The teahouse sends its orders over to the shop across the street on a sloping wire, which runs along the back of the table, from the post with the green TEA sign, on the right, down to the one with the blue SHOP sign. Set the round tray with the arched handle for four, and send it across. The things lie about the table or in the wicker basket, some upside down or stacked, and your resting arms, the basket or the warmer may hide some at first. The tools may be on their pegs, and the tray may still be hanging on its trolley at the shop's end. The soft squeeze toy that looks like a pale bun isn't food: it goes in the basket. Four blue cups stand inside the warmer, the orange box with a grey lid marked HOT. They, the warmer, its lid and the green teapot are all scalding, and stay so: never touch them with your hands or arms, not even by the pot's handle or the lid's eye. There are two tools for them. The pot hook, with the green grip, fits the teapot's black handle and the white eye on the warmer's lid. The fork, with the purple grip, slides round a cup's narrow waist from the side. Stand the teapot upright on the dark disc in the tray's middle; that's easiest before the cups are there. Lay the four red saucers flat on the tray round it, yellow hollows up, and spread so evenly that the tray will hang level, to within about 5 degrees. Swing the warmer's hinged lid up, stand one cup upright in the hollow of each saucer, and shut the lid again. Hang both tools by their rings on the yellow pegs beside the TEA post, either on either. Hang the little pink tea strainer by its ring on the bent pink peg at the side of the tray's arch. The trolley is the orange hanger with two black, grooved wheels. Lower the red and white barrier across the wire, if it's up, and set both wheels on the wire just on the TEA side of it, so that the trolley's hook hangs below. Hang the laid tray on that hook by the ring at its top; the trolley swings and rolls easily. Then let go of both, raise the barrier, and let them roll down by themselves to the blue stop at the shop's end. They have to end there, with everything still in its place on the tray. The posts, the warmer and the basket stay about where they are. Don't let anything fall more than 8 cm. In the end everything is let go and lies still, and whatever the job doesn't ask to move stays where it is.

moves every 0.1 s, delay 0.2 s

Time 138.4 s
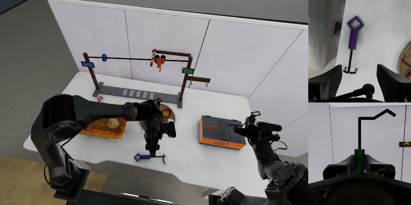C551 R609639337520524595402499521017 L506664316502600494497506600057

R510504489495499499490 L516509491503504503500
R509504490495499499490 L515508492503504503500
R508503491495499500490 L512507493503503502500
R507502493496500500490 L509506494502503502500
R508501494497501500490 L507504495502502502500
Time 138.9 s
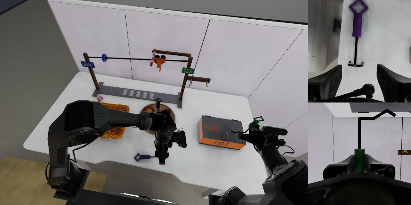C551 R611642333516532593401500517017 L514669313499600497503503600057

R508501495497501499490 L506503496502502501500
R509500495498501499490 L506503496
R509501495497501499490 L506503496502502501500
R508501495 L506503497502502501500
R507501497 L504502497
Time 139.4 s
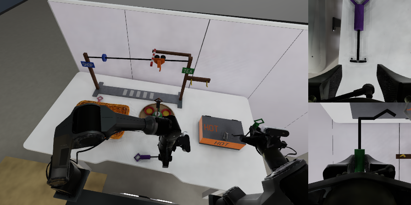C551 R612643331514537592401500515017 L518671311498600499506501600057

R507500498 L502500498
R507499499 L500499499
R506499499
R506499500
R506498500
